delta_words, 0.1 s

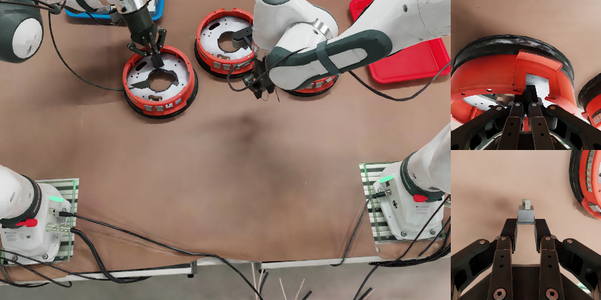R 105 955 526, 1 100 -4, 90 1 44, 24. L -218 1038 671, 26 87 -43, 84 2 55, 0. Camera 1085, 0 94 34, 100 0 0

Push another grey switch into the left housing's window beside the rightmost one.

R left 51 down 9 near 16 cw 1 close 24 L left 3 down 29 near 7 tipaway 1 close 1
